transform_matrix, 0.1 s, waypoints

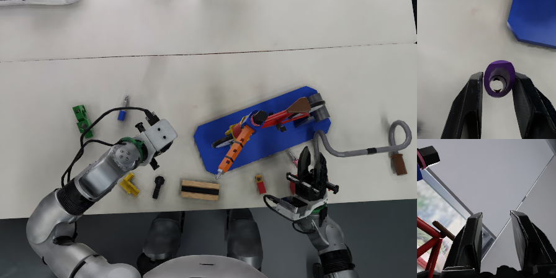R 249 -195 200, 72 15 67, -44 -65 62, 23. L 297 104 60, 41 -44 -80, -80 -59 -9, 21. Camera 176 -7 862, 15 2 -99, 3 -100 -1
right matrix: -0.533 -0.437 0.725 0.249 0.744 -0.651 0.154 -0.195 0.404 0.621 0.672 0.200; gripper: 0.023
left matrix: 0.432 -0.804 0.409 0.297 -0.677 -0.588 -0.443 0.104 0.596 -0.085 -0.798 0.060; gripper: 0.021

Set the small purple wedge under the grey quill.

right matrix: -0.532 -0.437 0.725 0.249 0.742 -0.654 0.151 -0.195 0.408 0.618 0.672 0.200; gripper: 0.024
left matrix: 0.396 -0.837 0.377 0.264 -0.653 -0.545 -0.526 0.083 0.646 -0.038 -0.763 0.063; gripper: 0.000
